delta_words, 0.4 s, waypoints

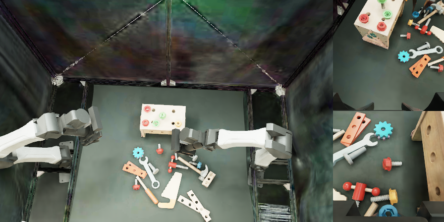R 72 1292 328, -59 80 4, 5 -1 100, 30. L -304 1123 347, 55 81 18, 31 0 -95, 48. Camera 1347, 0 93 38, 100 0 0

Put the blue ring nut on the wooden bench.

R left 3 up 12 away 2 tipleft 2 close 30 L right 0 tipaway 0 open 1
